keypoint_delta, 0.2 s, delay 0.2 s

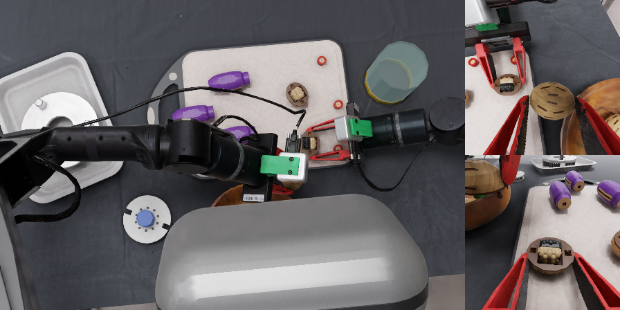R 150 1019 196, -92 39 -8, -9 0 100, 43. L 91 950 129, 67 74 -7, -12 1 -99, 45. Camera 1038, 0 99 17, 100 0 0

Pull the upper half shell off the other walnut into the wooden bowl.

R500500500498500516501500483 L472516421484492475504494430
